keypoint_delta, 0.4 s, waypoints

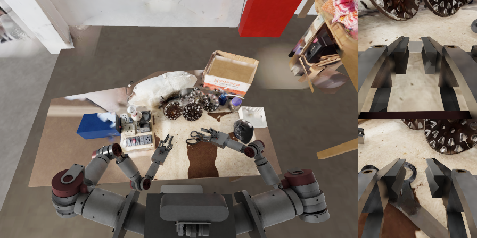R 153 1131 429, -66 54 52, 62 0 78, 27. L -52 1171 402, 35 32 88, 93 1 -37, 16. Camera 1191, 1 91 42, 100 -1 0

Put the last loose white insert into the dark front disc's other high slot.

R500500500497500497503500504 L500503501495500501504500498
